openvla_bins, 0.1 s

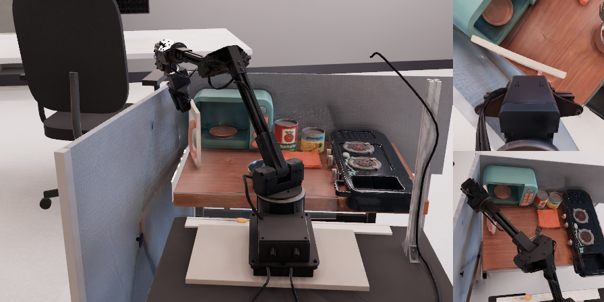R -112 -117 1438, 26 82 51, 54 31 -78, 17. Camera 566, 0 -93 -36

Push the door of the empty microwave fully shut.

129 128 128 128 128 128 82
